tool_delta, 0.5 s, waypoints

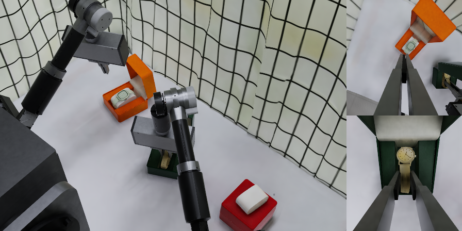R -19 1033 697, 5 98 21, 97 0 -23, 14. L -190 898 889, 6 97 25, 97 0 -25, 0. Camera 1092, 0 78 63, 100 0 0

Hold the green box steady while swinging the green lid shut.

R499500503500500500513 L500500500500500500500
